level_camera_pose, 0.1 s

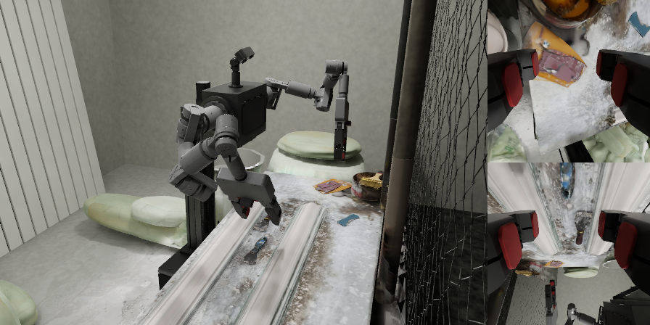R 64 732 1428, 25 78 57, -91 0 41, 106. L 474 704 1996, -6 93 -37, -38 -37 -85, 106. Base. Head 8 52. Camera 853, 0 34 94, 100 0 0
R516683607525578557409500541106 L618676749494593463462463415106 B500500500 E500500

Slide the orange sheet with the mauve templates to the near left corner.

L617686743494595468442471424106 E500499
